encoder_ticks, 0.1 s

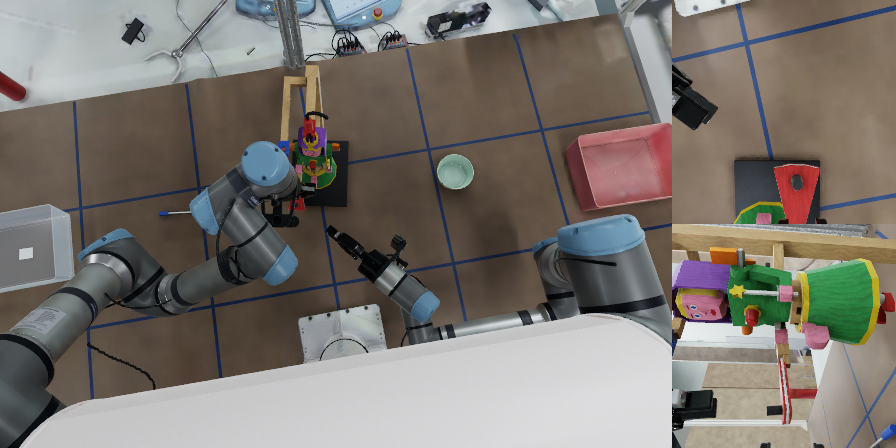R joints 0 -66 99 3 38 95, 330 -24 280, 77 63 -10, -7 -7 -100, 31. L joints -40 -147 -114 -53 -115 130, 423 60 366, 6 -5 -100, 22 97 -4, 20. Camera 155 -8 1347, 18 -3 -98, -18 -98 -1
2043,1292,3175,2087,2486,3126,31,1596,374,751,1447,736,3530,20

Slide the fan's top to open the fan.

2043,1292,3175,2087,2486,3126,31,1613,398,756,1414,747,3516,20
